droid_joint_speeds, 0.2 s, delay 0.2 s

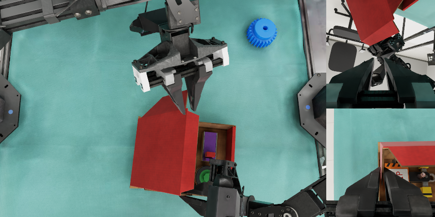R joints 41 6 26 -65 40 95, -204 -46 170, 12 77 -63, 99 -14 0, 2. L joints 12 26 -31 -48 93 -107, -46 -41 296, -72 -16 -68, 36 -92 -16, 14. Camera -160 13 786, 22 -2 -98, -1 -100 2

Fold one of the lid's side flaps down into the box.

[-0.07, -0.12, 0.18, -0.14, -0.21, -0.30, 0.99, 0.00, 0.00, 0.00, 0.00, 0.00, 0.00, 0.79]
